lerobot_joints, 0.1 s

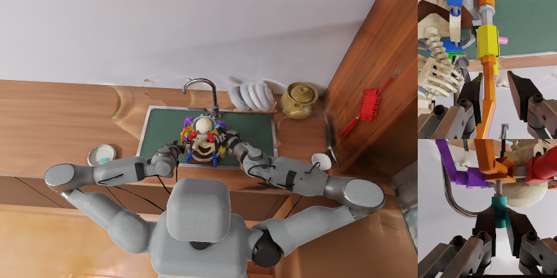R joints -100 -34 74 133 -59 2 -30, 509 -38 292, 78 53 -34, -56 83 0, 15. L joints -42 -30 69 -135 46 -10 72, 493 149 185, 79 -7 -61, 8 100 -2, 25. Camera -163 -35 1227, 55 3 -84, 6 -100 0
{"right_j1.pos": -99.6, "right_j2.pos": -34.5, "right_j3.pos": 74.5, "right_j4.pos": 133.0, "right_j5.pos": -59.1, "right_j6.pos": 1.6, "right_j7.pos": -29.5, "right_grip.pos": 14, "left_j1.pos": -42.0, "left_j2.pos": -29.6, "left_j3.pos": 69.4, "left_j4.pos": -135.3, "left_j5.pos": 46.5, "left_j6.pos": -10.0, "left_j7.pos": 71.6, "left_grip.pos": 25}

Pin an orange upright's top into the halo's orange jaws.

{"right_j1.pos": -100.1, "right_j2.pos": -34.6, "right_j3.pos": 74.2, "right_j4.pos": 133.1, "right_j5.pos": -59.6, "right_j6.pos": 1.1, "right_j7.pos": -29.6, "right_grip.pos": 0, "left_j1.pos": -43.7, "left_j2.pos": -24.4, "left_j3.pos": 67.4, "left_j4.pos": -138.4, "left_j5.pos": 41.3, "left_j6.pos": -7.0, "left_j7.pos": 74.8, "left_grip.pos": 30}
